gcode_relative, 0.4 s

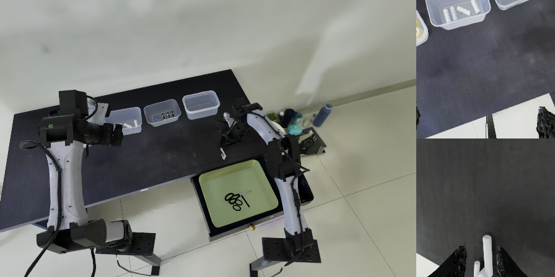R 437 -58 39, -10 48 -87, 31 -82 -48, 27. L 278 352 316, 51 0 -86, -2 -100 -1, 94. Camera -138 17 960, 55 0 -84, 3 -100 2

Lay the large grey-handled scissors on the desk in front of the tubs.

T1 G91 G1 X-67.5 Y-14.7 Z-0.2 A-8.9 B-5.4 C-14.6 S28.2
